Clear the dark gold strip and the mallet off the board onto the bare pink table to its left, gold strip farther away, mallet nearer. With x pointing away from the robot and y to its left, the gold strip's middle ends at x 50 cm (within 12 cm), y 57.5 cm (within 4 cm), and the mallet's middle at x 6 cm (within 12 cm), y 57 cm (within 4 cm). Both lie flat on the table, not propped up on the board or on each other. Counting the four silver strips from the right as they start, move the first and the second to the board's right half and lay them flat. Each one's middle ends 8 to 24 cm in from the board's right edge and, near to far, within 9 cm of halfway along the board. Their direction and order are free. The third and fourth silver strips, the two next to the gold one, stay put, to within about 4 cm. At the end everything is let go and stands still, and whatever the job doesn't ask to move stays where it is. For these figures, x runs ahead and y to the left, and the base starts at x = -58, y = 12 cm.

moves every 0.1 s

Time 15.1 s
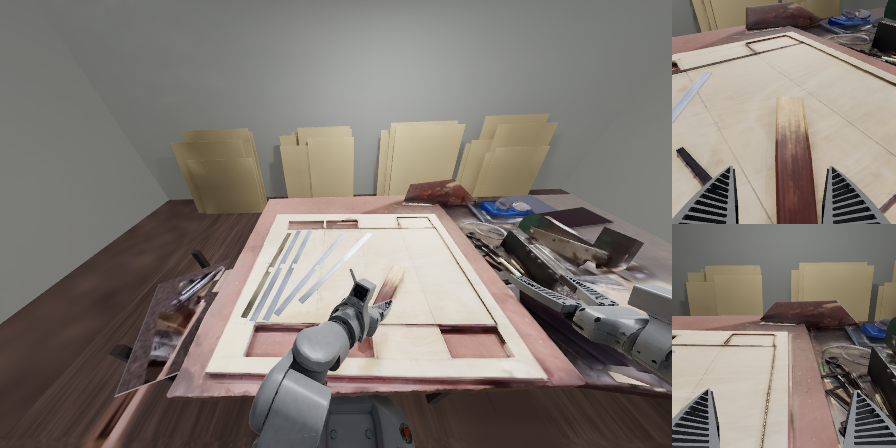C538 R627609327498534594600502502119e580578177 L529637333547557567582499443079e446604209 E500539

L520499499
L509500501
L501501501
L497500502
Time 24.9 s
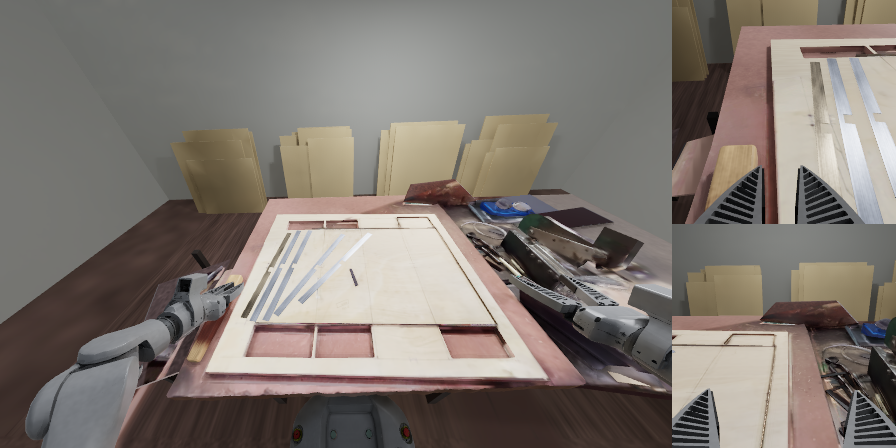C538 R627609327498534594600502502119e580578177 L410641349507558581600500491029e429597200 E500539

L536496545501505500500
L531499540501504500500
L527500535501503500500
L519500525
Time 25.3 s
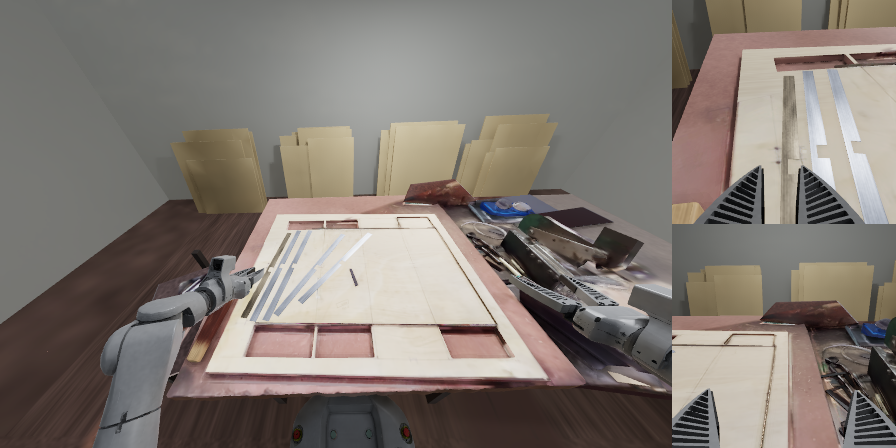C538 R627609327498534594600502502119e580578177 L422641363512557581599499486029e426602213 E500539

L512500517500501500500
L506500509
L502500504
hold
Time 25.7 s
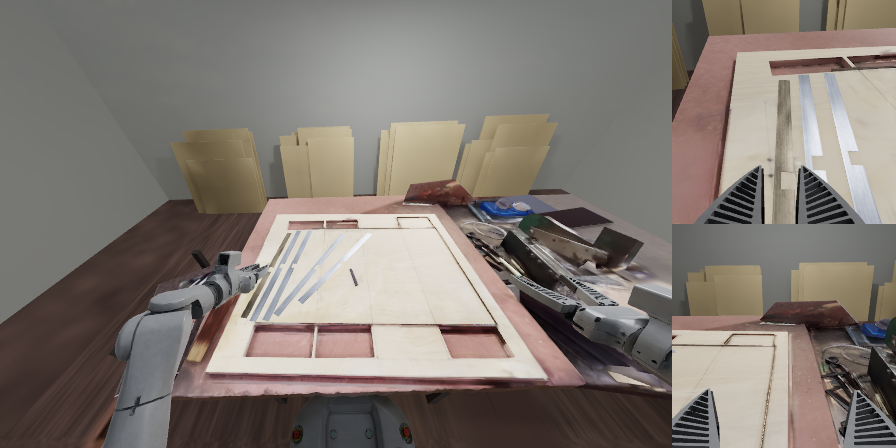C538 R627609327498534594600502502119e580578177 L424641366512558581599499485029e426603218 E500539

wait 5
L501502504
L502505509
L504509517
L505511523
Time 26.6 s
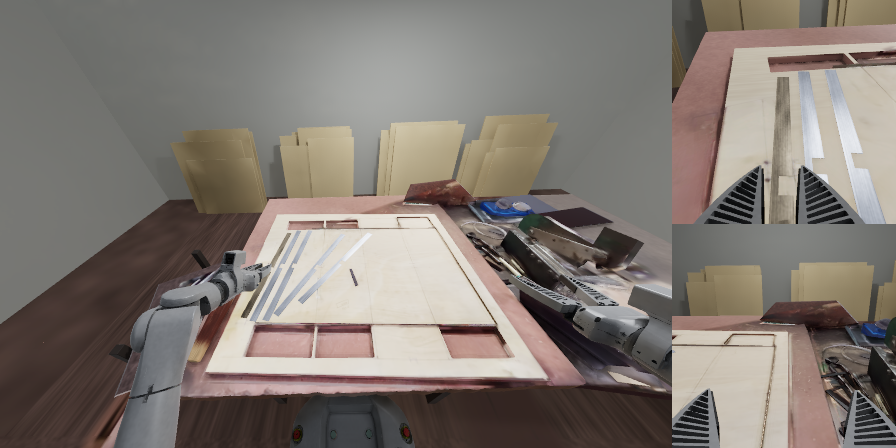C538 R627609327498534594600502502119e580578177 L425645371512558580599499485029e426603221 E500539

L505511527501501500500
L504510528
L503507523
L502505517
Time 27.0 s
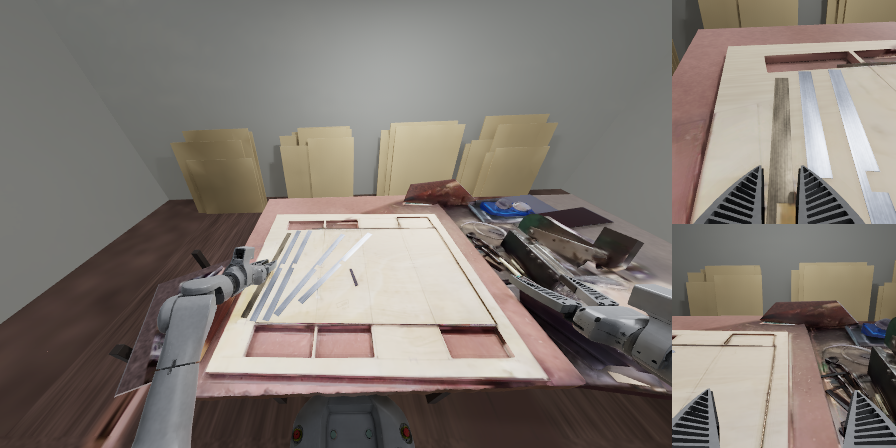C538 R627609327498534594600502502119e580578177 L427650380513558580599499485029e426605229 E500539

L501503508
L500502502
L500503498
L500504496
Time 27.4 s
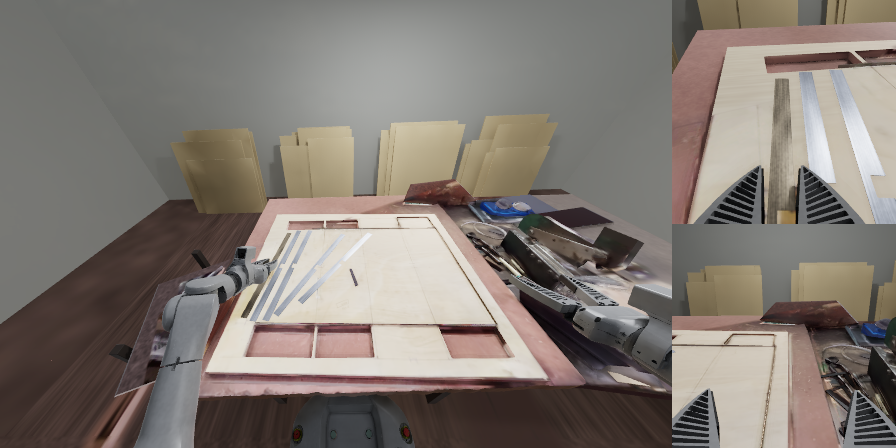C538 R627609327498534594600502502119e580578177 L427651381513557581599500484030e426605230 E500539

L499504495
L499505494
L499505495
L499505495
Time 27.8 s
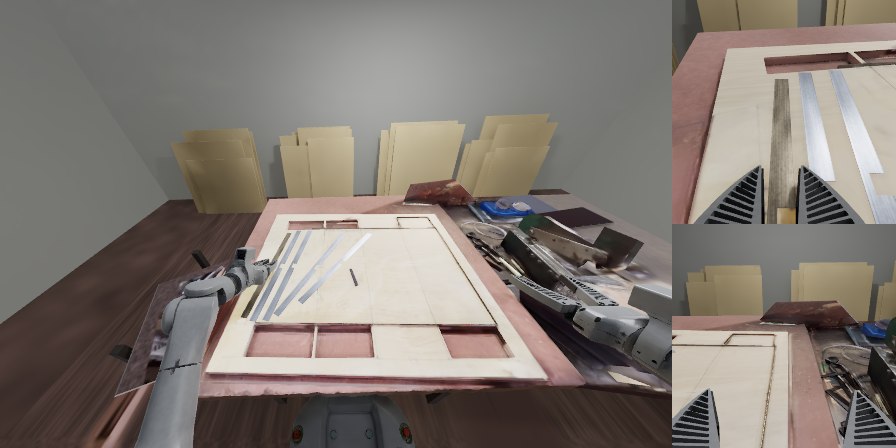C538 R627609327498534594600502502119e580578177 L427651381513557581599500484030e426605229 E500539

L499506495499500500484
L499506496499500500484
L497505496499499500493
L497505496
